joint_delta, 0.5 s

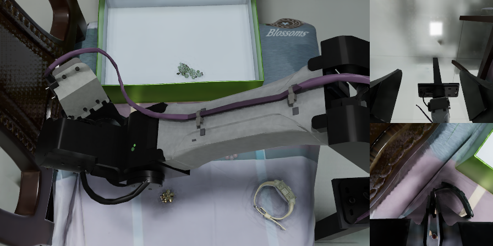R joints 84 123 84 -15 37 39, 133 90 36, 64 41 -64, 55 -84 1, 8. L joints 10 86 110 -87 6 9, 277 440 300, 45 -2 -89, 0 -100 2, 87. Camera -115 -40 698, 36 -2 -93, -5 -100 0

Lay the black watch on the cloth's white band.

R500476533439493499493
